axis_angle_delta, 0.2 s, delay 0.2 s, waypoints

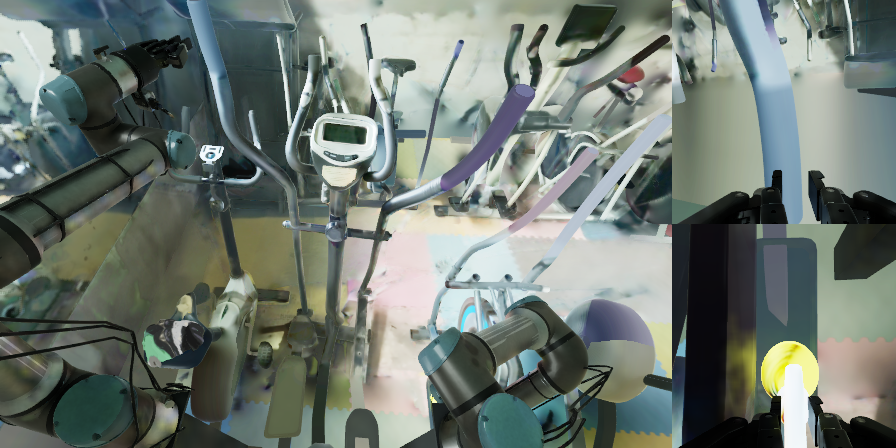R 250 -558 420, 2 -4 -100, 3 100 -4, 25. L 701 338 1600, 93 -37 0, 37 93 1, 25. Camera -96 -59 1912, 64 2 -77, 4 -100 2

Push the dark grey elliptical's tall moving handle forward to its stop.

right position: 0.0 0.0 0.2; rotation: 0.10 0.05 -0.99 0.5; gripper: 6.6
left position: 0.0 0.0 -0.1; rotation: 0.02 0.11 0.99 0.1; gripper: 2.5
